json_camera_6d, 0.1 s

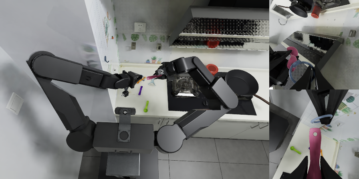R 119 -74 897, -67 26 69, -28 -96 8, 20. L 31 -71 902, 79 -19 59, -60 -46 66, 6. Camera 1271, 1 -51 -86
{"right": {"position": [0.119, -0.074, 0.897], "rotation": [-0.683, 0.143, -0.716, -0.282, -0.956, 0.078], "gripper": 0.020}, "left": {"position": [0.031, -0.071, 0.902], "rotation": [-0.143, 0.868, 0.475, -0.600, -0.458, 0.657], "gripper": 0.006}}

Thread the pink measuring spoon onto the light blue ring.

{"right": {"position": [0.109, -0.071, 0.895], "rotation": [-0.677, 0.153, -0.720, -0.294, -0.953, 0.075], "gripper": 0.009}, "left": {"position": [0.031, -0.071, 0.902], "rotation": [-0.143, 0.869, 0.474, -0.600, -0.457, 0.657], "gripper": 0.000}}
